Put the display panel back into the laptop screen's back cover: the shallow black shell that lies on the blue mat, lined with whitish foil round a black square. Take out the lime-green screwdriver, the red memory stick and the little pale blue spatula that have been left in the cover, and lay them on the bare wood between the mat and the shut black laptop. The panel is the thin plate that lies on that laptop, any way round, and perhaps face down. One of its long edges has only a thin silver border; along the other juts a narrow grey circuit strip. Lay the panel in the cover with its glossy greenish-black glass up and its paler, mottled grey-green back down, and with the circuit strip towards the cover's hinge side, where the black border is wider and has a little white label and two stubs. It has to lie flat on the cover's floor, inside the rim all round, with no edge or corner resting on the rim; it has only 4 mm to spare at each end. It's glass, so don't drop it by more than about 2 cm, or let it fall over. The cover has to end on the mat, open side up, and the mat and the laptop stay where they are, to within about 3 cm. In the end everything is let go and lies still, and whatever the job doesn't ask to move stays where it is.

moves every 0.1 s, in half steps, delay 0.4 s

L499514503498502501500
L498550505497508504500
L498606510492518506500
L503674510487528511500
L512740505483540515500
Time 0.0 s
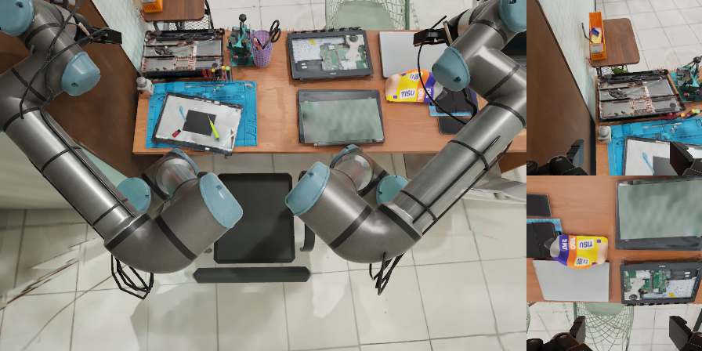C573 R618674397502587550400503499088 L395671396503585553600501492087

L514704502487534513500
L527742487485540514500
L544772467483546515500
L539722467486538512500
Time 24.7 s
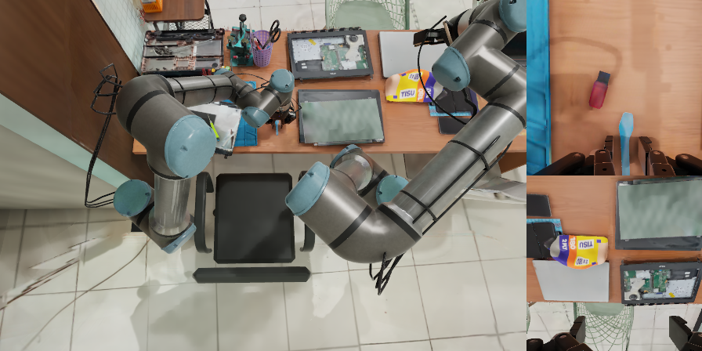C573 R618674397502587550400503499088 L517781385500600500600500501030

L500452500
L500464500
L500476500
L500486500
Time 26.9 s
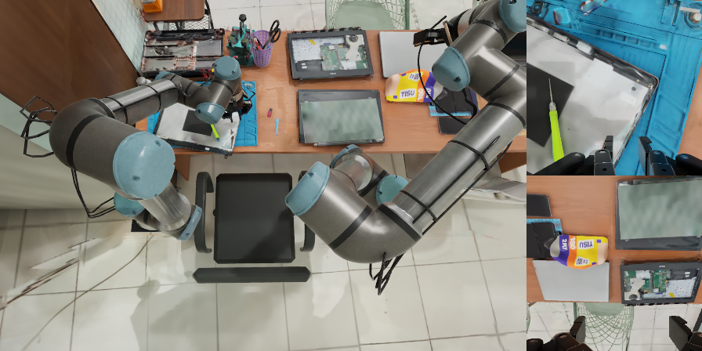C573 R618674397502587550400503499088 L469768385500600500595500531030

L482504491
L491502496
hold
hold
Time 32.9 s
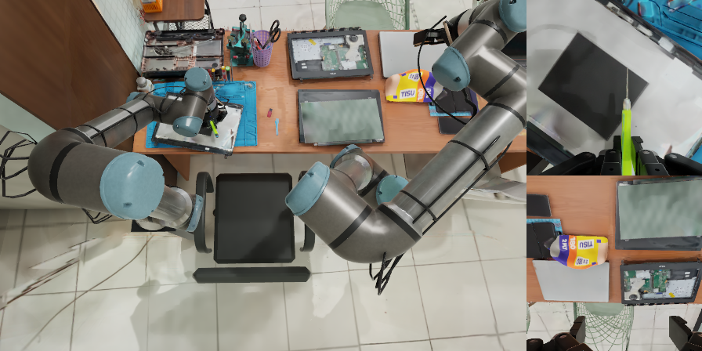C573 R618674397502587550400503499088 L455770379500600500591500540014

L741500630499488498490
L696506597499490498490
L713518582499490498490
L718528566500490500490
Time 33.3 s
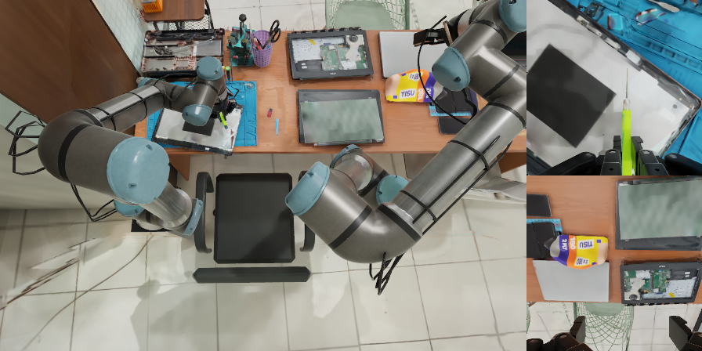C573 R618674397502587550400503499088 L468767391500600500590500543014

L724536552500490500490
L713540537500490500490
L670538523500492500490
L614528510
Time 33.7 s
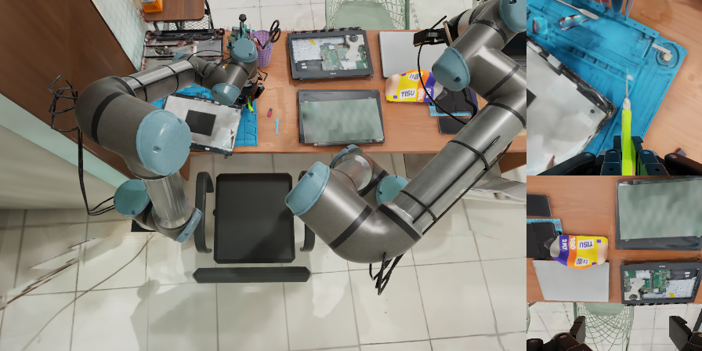C573 R618674397502587550400503499088 L494768403500600500588500547014

L567520505
L534512501
L515508499
L506506499
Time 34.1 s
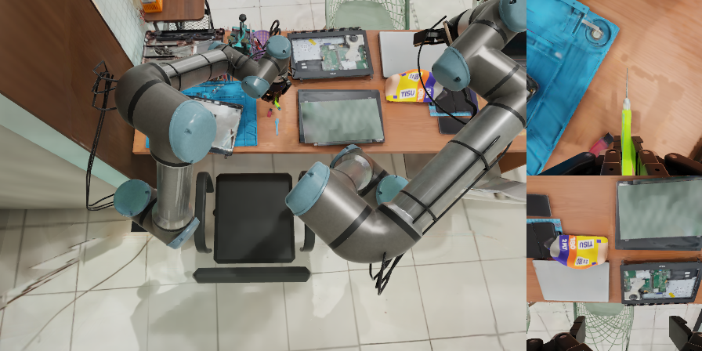C573 R618674397502587550400503499088 L518772408500600500586500550014

L502504499
L502504499
hold
hold
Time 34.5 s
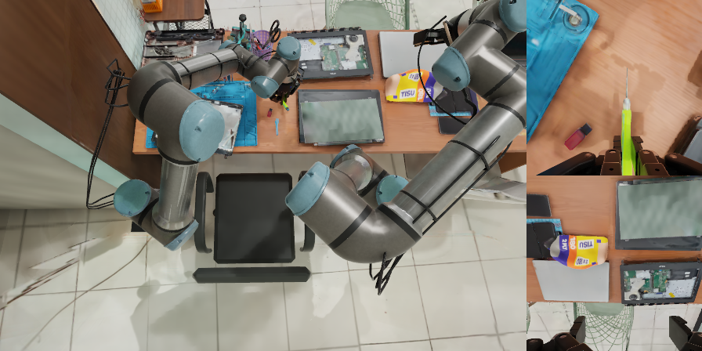C573 R618674397502587550400503499088 L522773408500600500586500551014

hold
L498512501
L498522501
L498532501
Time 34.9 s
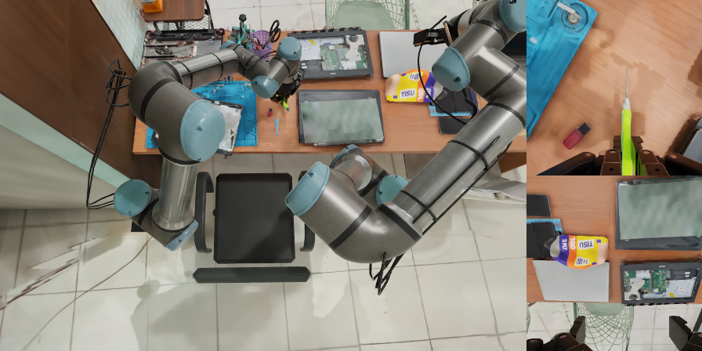C573 R618674397502587550400503499088 L523773408500600500586500551014

L497542499
L498540501
L498538501
L498528501
L498518501
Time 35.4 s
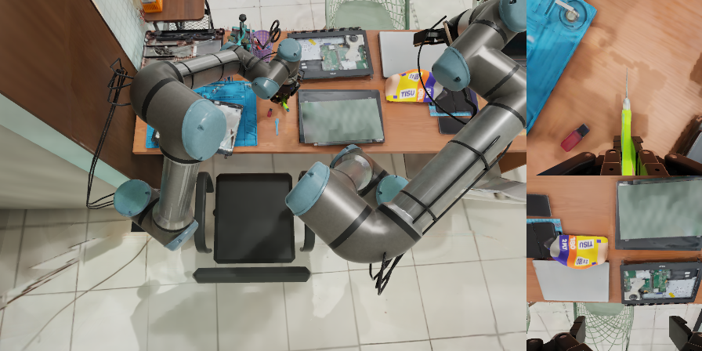C573 R618674397502587550400503499088 L523776408500600500586500551014

L498510501500500500516
L500506500500500500516
L500502500500500500516
L499500498498500501516
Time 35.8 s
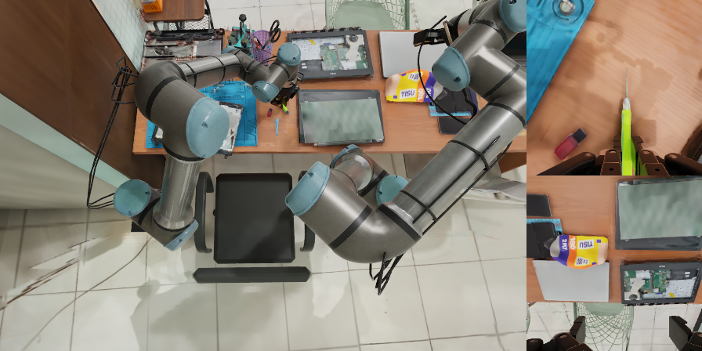C573 R618674397502587550400503499088 L523780408500600500586500551014

L499500498498500501510
hold
hold
hold
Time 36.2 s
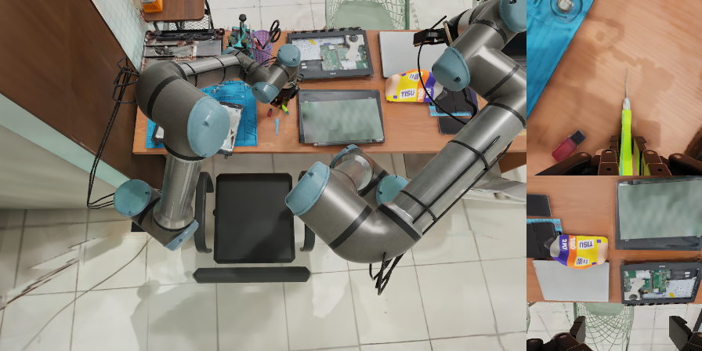C573 R618674397502587550400503499088 L522781408500600500586500551030

hold
hold
hold
hold
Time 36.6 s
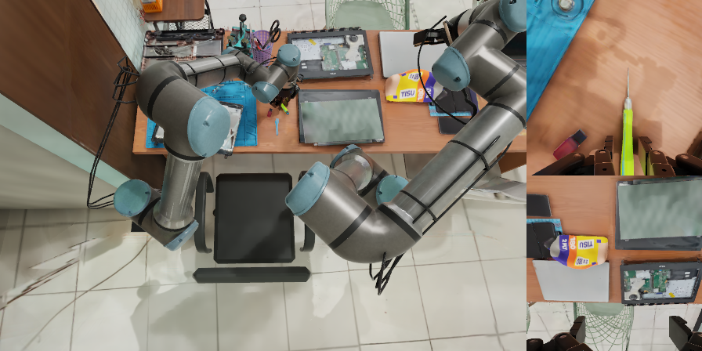C573 R618674397502587550400503499088 L522781408500600499586501551030

L500488500
L500476500
L500464500
L501454502
L501450502
L501448502
L500446500502500499540
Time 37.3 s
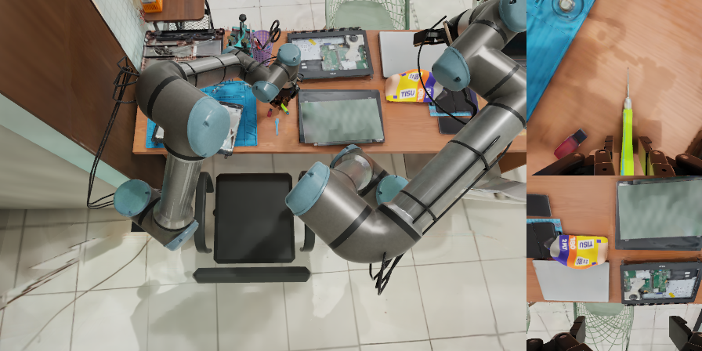C573 R618674397502587550400503499088 L522780408500600499586501551030

L500446500502500499540
L500458500502500499540
L500470500502500499540
L500482500500500500540
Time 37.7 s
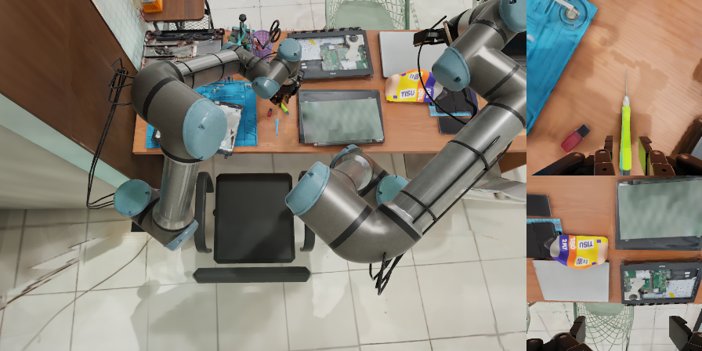C573 R618674397502587550400503499088 L522774408500600499586501551030

L500490500500500500529
L500494500500500500517
L500496500500500500517
L500496500500500500506
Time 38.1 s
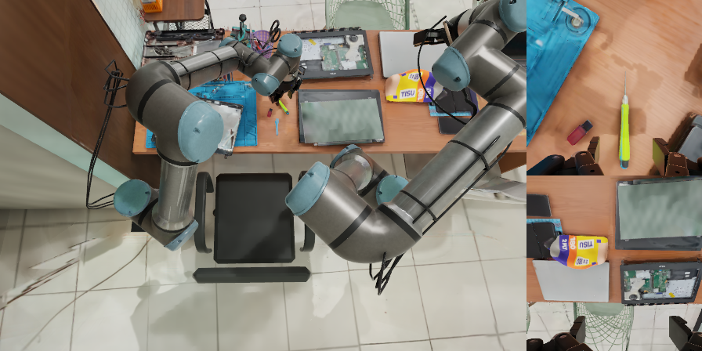C573 R618674397502587550400503499088 L522770408500600500586500551070

hold
hold
L495494503
L478482504500504500500
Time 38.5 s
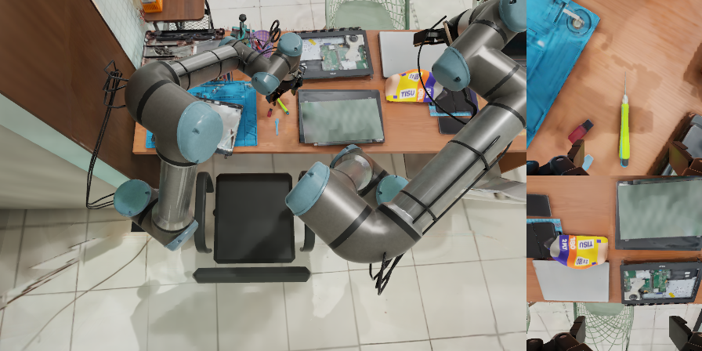C573 R618674397502587550400503499088 L522769408500600500586500551087

L453462508500510500500
L422436510500516500500
L388412509500520500500
L357392504500526500500
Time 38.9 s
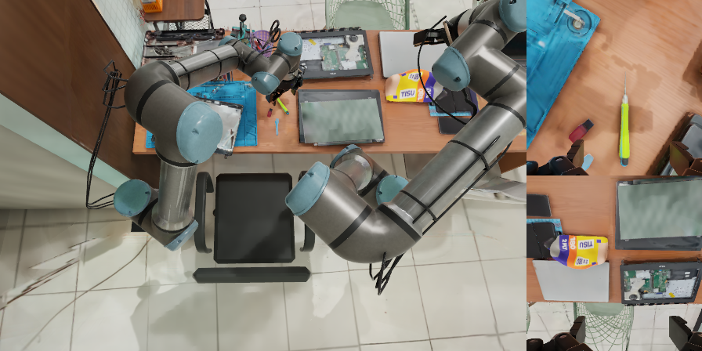C573 R618674397502587550400503499088 L522768408500600500586500551087

L328376496500530500500
L305366481500536500500
L290362464500540500500
L279364442500542500500
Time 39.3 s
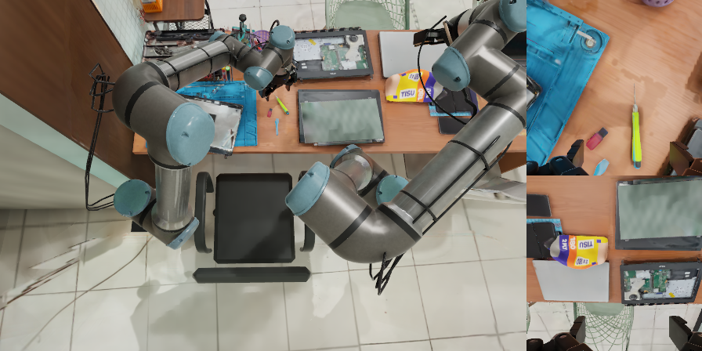C573 R618674397502587550400503499088 L512760410500600500589500545087

L329398449500534500500
L328406433500534500500
L329414417500536500500
L321418397500540500500
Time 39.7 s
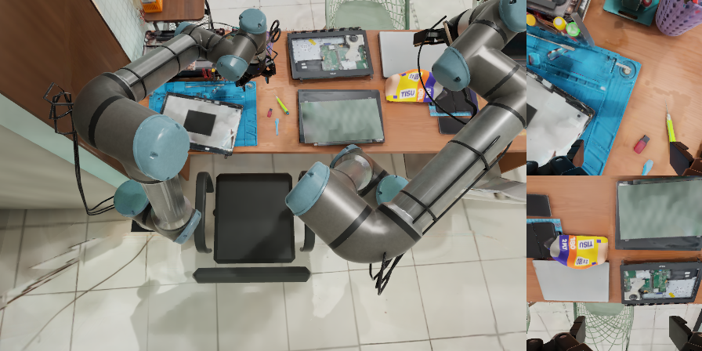C573 R618674397502587550400503499088 L489743407500600500595500531087

L320426380498542501500
L329438366498544501500
L345454363498542501500
L364470362500540500500
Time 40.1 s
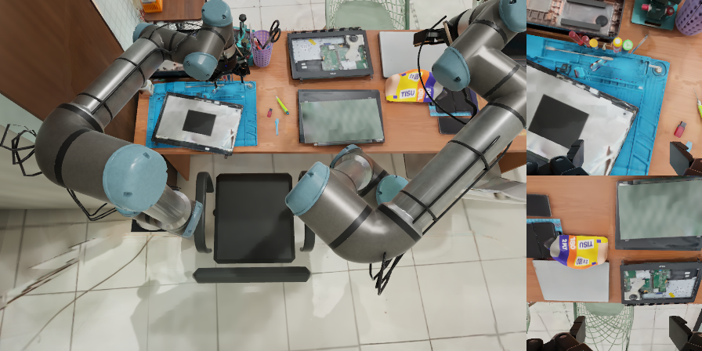C573 R618674397502587550400503499088 L467731399500600500599500517087

L386484369500538500500
L407494381500534500500
L428502395500530500500
L447506415500524500500
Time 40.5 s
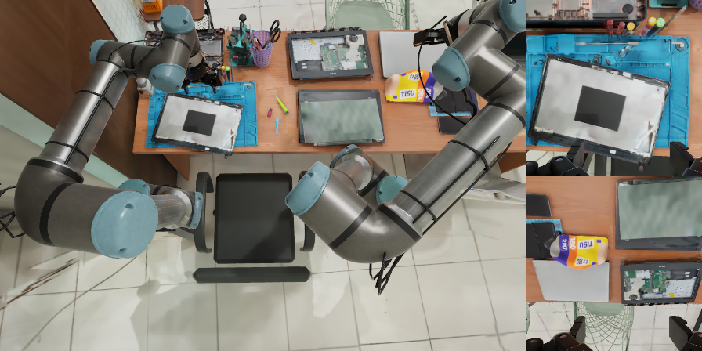C573 R618674397502587550400503499088 L447723384500600500600500499087

L463508438498518501500
L478506460498510501500
L487506478498506501500
L492504488
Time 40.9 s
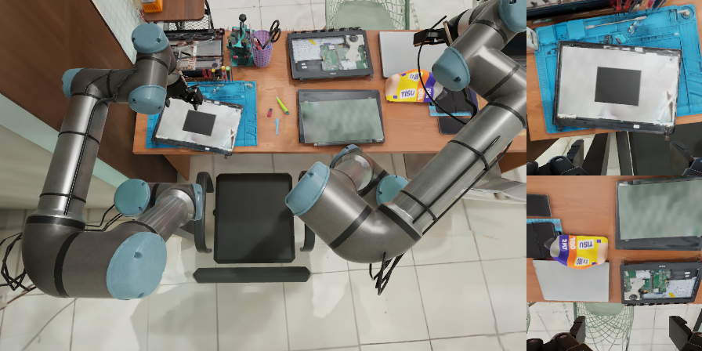C573 R618674397502587550400503499088 L436721370500600500599500485087

L497504495
L499504498
hold
hold
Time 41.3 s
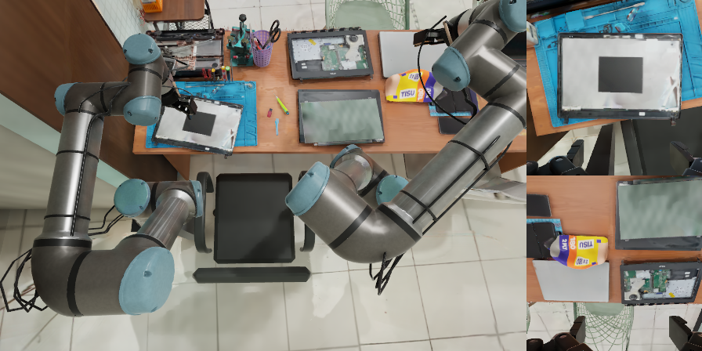C573 R618674397502587550400503499088 L433722365500600500598500481087

hold
hold
hold
hold
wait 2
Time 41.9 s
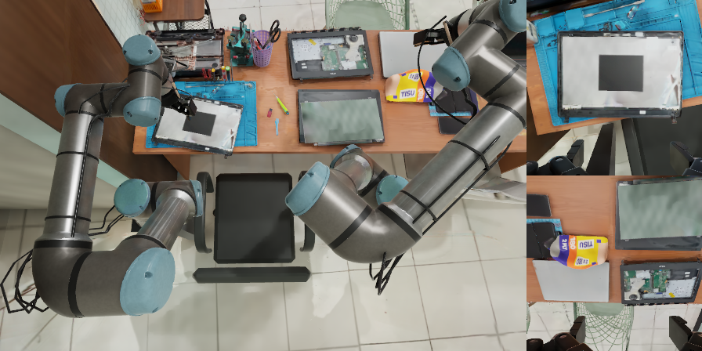C573 R618674397502587550400503499088 L433722365500600500598500480087

R501504502
R506512504497506504500
R513528509496512509500
R521548514493522513500
R528570520489530519500
R535592525487540522500
R538612528484548526500
R541630529481556529500
R540646527478562531500
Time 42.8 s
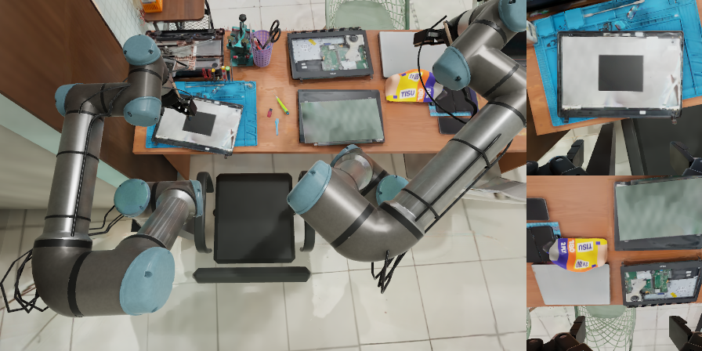C573 R620678398502588548400499505088 L433722365500600500598500480087

R538660523476568532500
R534672519473574531500
R529682513472578529500
R523688506471580528500
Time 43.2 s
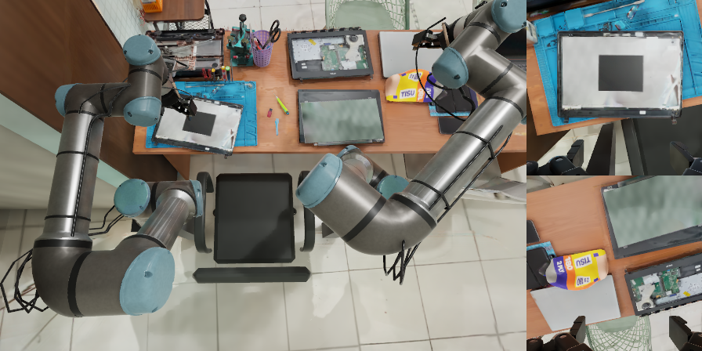C573 R624692401501591542404489526088 L433722365500600500598500480087

R515692499470582526500
R509690491469582522500
R503688483470582520500
R496682475470580515500
